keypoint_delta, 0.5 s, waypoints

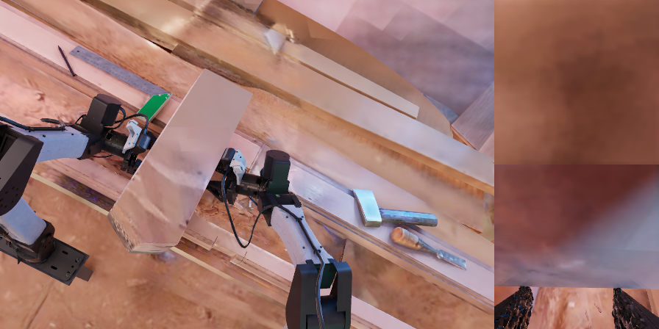R 96 792 319, -89 34 30, 36 14 92, 55. L -18 810 350, 96 18 -22, -23 -1 -97, 57. Camera 932, 23 89 40, 97 -25 0

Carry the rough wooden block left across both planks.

R472518506495487481482468496 L507536496483484469504489472
